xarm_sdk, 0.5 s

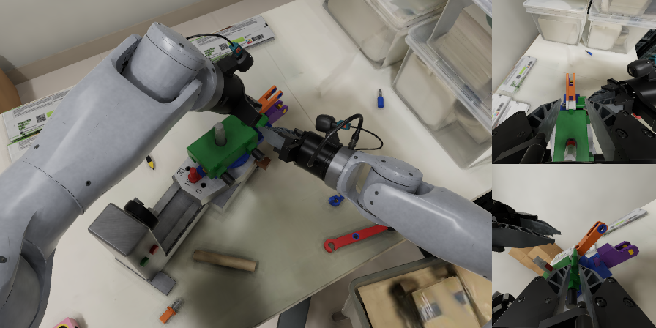R 468 -202 141, 89 41 -21, 19 -74 -64, 11. L 500 -184 195, 15 -58 -80, -97 -25 0, 40. Camera 117 23 809, 41 -21 -89, -47 -89 0
right.set_servo_cartesian([468.3, -202.1, 141.4, -107.8, -47.5, -52.0])
right.set_gripper_position(116)
left.set_servo_cartesian([500.3, -184.0, 194.6, 179.7, -36.6, -75.3])
left.set_gripper_position(413)

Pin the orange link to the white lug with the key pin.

right.set_servo_cartesian([467.3, -203.0, 141.1, -108.3, -47.1, -52.1])
right.set_gripper_position(253)
left.set_servo_cartesian([502.6, -182.2, 194.6, 180.0, -36.4, -75.3])
left.set_gripper_position(407)
